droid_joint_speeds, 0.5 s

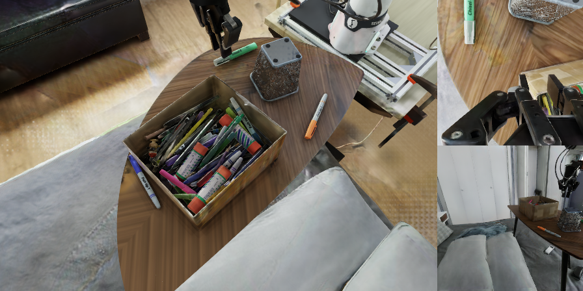R joints -14 3 6 -105 9 103 -2, 556 -46 155, -8 16 -98, 14 98 15, 29. Camera 848 274 581, -30 -34 -89, -74 67 -1

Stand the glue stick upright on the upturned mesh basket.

[0.09, 0.50, 0.14, 0.59, 0.27, 0.10, -0.07, 0.68]
